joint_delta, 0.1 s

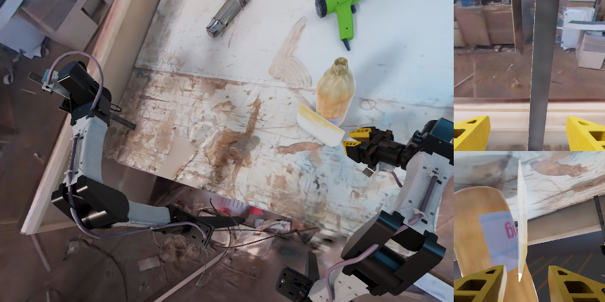R joints -12 129 101 -65 -63 105, 445 -171 105, 16 88 -45, -91 31 28, 30. L joints 42 95 82 -8 -54 -18, 250 633 317, -13 97 -21, 99 13 0, 58. Camera 206 -146 833, 11 38 -92, 40 -86 -31

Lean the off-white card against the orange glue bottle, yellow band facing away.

R484508538456496448499 L500500500500500500501
